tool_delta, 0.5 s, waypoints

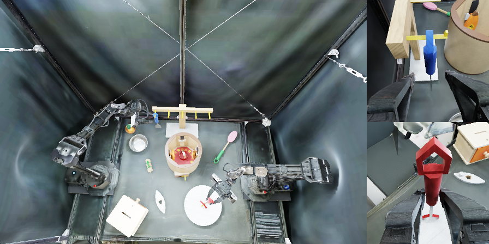R 135 995 75, -65 48 -59, -67 -1 74, 17. L -178 1018 526, 86 51 0, -2 3 -100, 42. Camera 1252, 1 90 44, 100 -1 0

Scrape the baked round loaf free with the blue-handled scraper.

R481497514501502500483 L500500500500500500499
